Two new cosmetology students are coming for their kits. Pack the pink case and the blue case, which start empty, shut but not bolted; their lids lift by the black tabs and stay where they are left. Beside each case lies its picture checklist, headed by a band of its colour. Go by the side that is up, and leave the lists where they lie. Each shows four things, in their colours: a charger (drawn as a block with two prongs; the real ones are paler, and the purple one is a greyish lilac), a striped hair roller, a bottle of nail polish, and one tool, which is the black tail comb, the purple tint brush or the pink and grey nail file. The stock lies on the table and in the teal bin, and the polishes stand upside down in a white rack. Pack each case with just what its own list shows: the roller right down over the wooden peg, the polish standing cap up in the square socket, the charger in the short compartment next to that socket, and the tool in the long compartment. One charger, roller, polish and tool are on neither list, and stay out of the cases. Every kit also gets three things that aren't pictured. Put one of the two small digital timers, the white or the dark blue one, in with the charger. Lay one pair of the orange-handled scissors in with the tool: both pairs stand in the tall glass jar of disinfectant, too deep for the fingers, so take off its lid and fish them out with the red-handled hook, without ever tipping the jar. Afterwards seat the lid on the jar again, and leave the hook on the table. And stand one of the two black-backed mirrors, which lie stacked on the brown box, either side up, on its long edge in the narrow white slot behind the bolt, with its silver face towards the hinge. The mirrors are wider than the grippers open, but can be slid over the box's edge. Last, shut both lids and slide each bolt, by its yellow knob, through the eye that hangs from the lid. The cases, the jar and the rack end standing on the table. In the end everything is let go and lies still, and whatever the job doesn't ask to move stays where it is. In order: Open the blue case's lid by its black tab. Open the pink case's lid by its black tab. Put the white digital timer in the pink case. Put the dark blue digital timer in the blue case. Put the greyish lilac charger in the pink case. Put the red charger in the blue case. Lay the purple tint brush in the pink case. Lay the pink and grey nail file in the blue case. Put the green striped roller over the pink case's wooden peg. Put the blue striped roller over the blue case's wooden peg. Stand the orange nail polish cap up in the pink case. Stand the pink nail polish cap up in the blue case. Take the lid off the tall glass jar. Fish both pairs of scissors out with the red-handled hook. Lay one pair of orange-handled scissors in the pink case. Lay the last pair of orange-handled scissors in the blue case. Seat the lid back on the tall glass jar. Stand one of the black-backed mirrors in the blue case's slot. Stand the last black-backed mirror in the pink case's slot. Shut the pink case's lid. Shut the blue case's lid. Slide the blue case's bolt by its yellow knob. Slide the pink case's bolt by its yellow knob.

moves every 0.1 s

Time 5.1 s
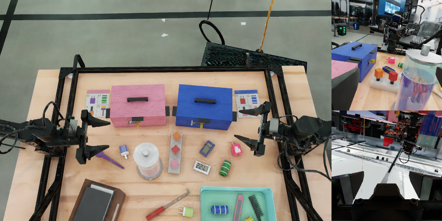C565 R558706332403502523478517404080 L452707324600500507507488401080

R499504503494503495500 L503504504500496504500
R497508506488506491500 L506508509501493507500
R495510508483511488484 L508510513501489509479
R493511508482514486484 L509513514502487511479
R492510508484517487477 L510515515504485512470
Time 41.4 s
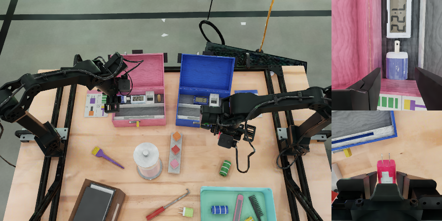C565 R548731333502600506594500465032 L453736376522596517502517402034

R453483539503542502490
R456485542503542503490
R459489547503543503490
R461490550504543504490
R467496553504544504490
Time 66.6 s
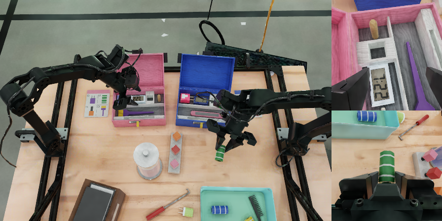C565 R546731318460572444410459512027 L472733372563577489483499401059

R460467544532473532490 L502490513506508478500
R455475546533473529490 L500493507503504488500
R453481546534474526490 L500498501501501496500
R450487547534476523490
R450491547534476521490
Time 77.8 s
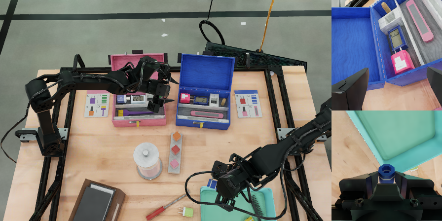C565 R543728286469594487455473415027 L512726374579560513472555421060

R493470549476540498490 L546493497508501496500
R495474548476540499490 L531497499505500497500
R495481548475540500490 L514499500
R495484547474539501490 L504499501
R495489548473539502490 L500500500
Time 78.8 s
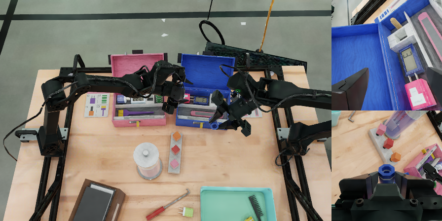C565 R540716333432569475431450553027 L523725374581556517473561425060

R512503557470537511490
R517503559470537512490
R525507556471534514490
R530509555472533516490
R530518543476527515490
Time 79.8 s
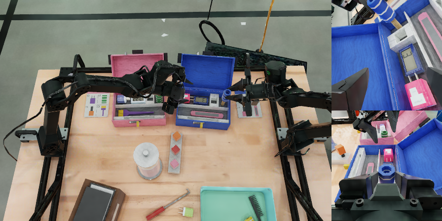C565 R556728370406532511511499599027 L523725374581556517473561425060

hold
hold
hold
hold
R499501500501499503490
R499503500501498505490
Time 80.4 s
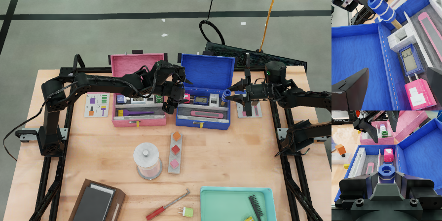C565 R556728370405530510510499599027 L523725374581556517473561425060

R500506499500499504490
R500507500
R501513500
R500516500
R500517500
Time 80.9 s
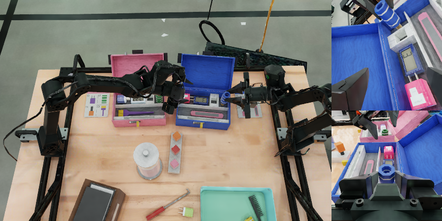C565 R556734370404528510510500600027 L523725374581556517473561425060

R500516500
R500512500
R501509500
R501505500
R500502499
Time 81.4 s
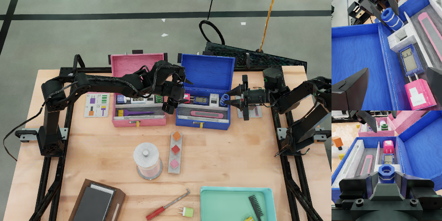C565 R556738371404528510510500599027 L523725374581556517473561425060

hold
hold
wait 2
R501500500500500499514
R500501500500500499508
R500500501500500500505
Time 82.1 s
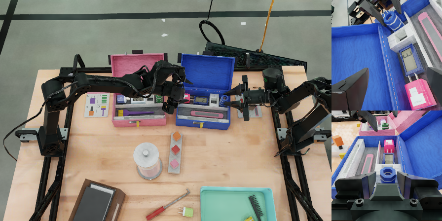C565 R556738370405529509510500600036 L523725374581556517473561425060

hold
hold
hold
hold
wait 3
R503492499 L489494498499499501500
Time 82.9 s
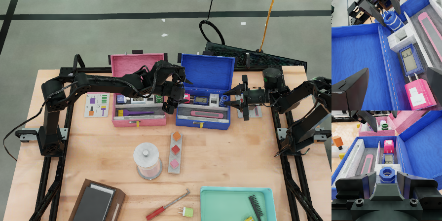C565 R556738371404528510510499600035 L522725373581556517473560425060

R506484499 L477487498498498501500
R508477499501500500500 L459478495497495502500
R509474500502500500500 L446472492495493503500
R502467500504497499500 L440468493494490505500
R496462499506495497500 L441465496493488505500
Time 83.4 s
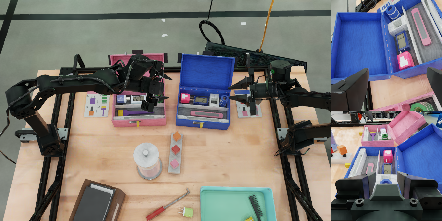C565 R559724371405529509508496600035 L500711371576562521479554418060

R476472490503489490500 L445463498492486505500
R460487481498484482500 L448465498492486505500
R451499471499480476506 L461474498494490503500
R450505464501478474506 L473484499496493502500
R450509458503477475507 L488494500498496501500
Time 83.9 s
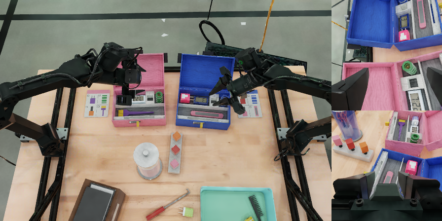C565 R538720358422559481474497596040 L480698370567569528492544411060

R451508458505478477500 L497497500
R452510458507479480500
R452512459508480482500
R457520462508484486500
R463527465507487489500
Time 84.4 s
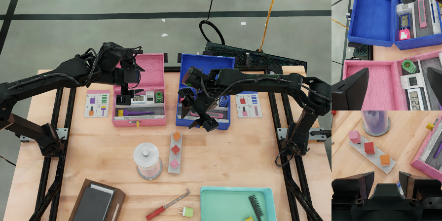C565 R516728337453583468443499582042 L479697370567569528493544411060

R476528478504493494500
R486522488502497497500
R496513497
R500505499
hold
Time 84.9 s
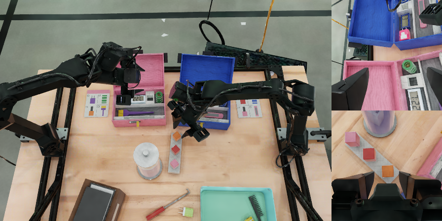C565 R511735333459586469439499579042 L480697370567569528493544411060

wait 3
R498509498500498500500
R497518498500497501500
R496520497
R496517497
R497512498
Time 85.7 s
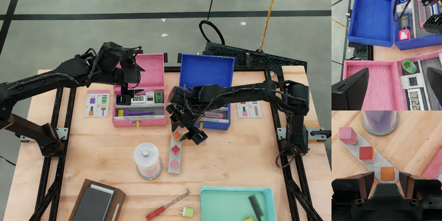C565 R509742332459585468437499577042 L480697370567569528493544411060

R498509498
R499505500500500500469
R500502500500499500469
R500501500500500499479
R500501501500500500488
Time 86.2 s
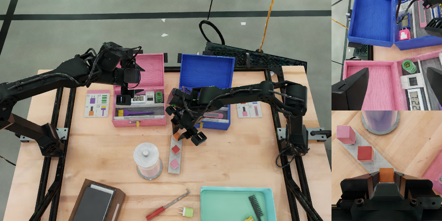C565 R509744332459585467437499577024 L480697370567569528493544411060

R500501500500500500488
R500501500500500500488
hold
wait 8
R500491500 L506491496495500496500
R501482500 L513482493490500491500
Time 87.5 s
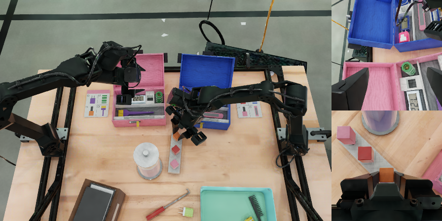C565 R509742332459585467437499577024 L481695369569567526494541409060

R500471500501499502490 L522463486481501484488
R501466501502498503490 L528452481474503480488
R504460506512487515490 L527443477470504479482
R506456511522478527490 L523442475470506480488
R507461514530473533490 L523448475473507484490
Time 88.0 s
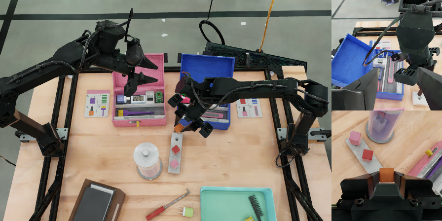C565 R510724335445579473426468560024 L494672360589546496497497400039

R506467515533474533490 L526455476475508487500
R505469514537477531490 L525478484485505493500
R504467514539479531490 L522495492494502497500
R503465514542482529490 L513502497
R503463514543483528490 L504501499
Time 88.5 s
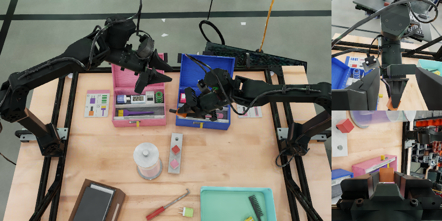C565 R512708343416553489448415491024 L504665355592536484491479403036

R503460512545487526490
R503459512546490526490
R503457510548493525490
R503456511548496524490
R505455510548501522490
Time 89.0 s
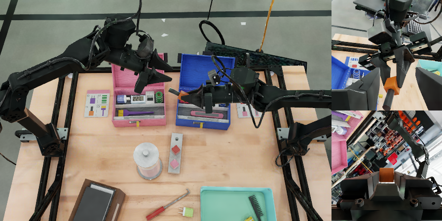C565 R512687349401515503489439421024 L504665355592536484491479403036

R506455509548504521490
R506465506537505516490
R505475504525504512490
R503488501511502506490
R501496500504501502490
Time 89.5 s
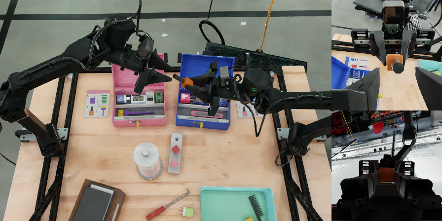C565 R514674351401490509493480402024 L503665355592536484491479403036

hold
hold
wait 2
L506503498501500500500
L512507497502499499500
L514508497
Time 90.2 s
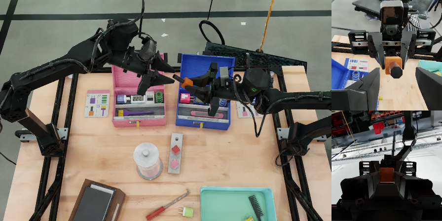C565 R514674351401490509493480402024 L506666354592536485491481402036

L514508499
L510505499
L508503499
L504501500500500500465
L502501501500500500465
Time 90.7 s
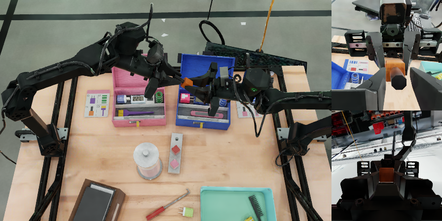C565 R514674351401490509493480402024 L510668353592536485491481402018

L500500501500500500477
L500500501500500500488
L500500500500500500489
L500500500500500500489
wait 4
R500500501500500500514
R500499500500500500514
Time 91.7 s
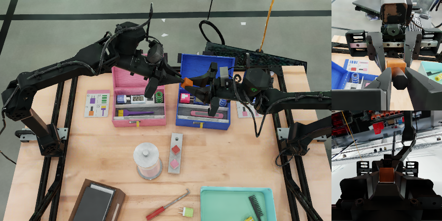C565 R514674351401490509493480402030 L510668353592536485491481402013

R500499500500500500511
hold
hold
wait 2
R508500499
R516503498
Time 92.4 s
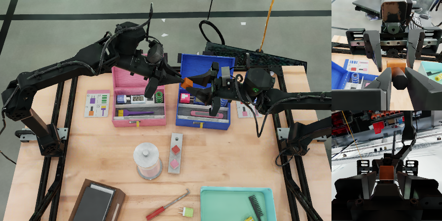C565 R516674351401490510492480402036 L510668353592536485491481402013

R519504498
R517504498
R510502499
R504501499
hold
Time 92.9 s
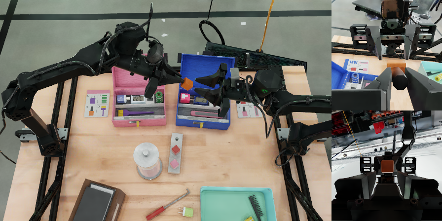C565 R521674351401490510492480402036 L510668353592536485491481402013

hold
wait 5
L494510504501498504490
L488519508503497507490
L478536513504496513490
L470547516505495518490
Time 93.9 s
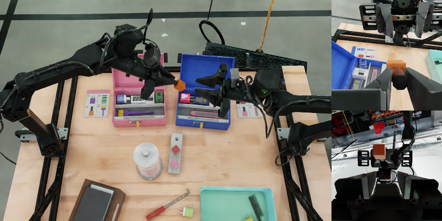C565 R521674351401490510492480402036 L505675356589544489496484401013

L468554518506495522490
L468555519506496523490
L470555521506497524490
L471558522506498527490
L475556525506500529490
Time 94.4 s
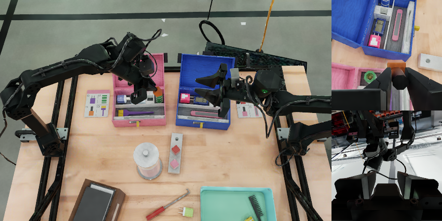C565 R521674351401490510492480402036 L488705367560580500506496400013

L479555529505503531490
L487553527503503527490
L493553523501504522490
L498540513500502512490
L499527506500501505490
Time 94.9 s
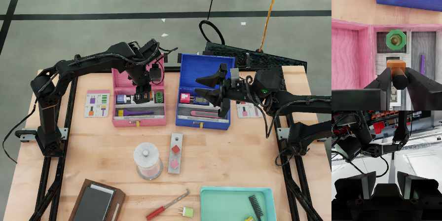C565 R522674351401490510492480402036 L483728377527596500501500400013

L500512501
L500505500
hold
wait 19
L501503500501500499490
L501506501
